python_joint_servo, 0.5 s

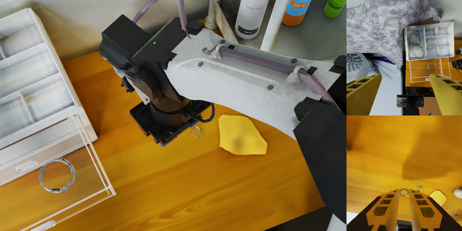R joints 25 105 69 -55 0 10, 289 -92 42, 0 0 -100, 26 -97 0, 16. L joints 12 78 99 -83 7 10, 282 268 310, 47 -2 -88, -1 -100 2, 94. Camera 68 1 743, 32 -14 -94, -39 -92 0
right.servo_j([0.443, 1.830, 1.205, -0.954, 0.007, 0.182])
right.gripper.move(0.016)
left.servo_j([0.209, 1.356, 1.721, -1.455, 0.125, 0.181])
left.gripper.move(0.094)

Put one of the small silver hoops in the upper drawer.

right.servo_j([0.521, 1.733, 1.404, -1.185, 0.033, 0.315])
right.gripper.move(0.011)
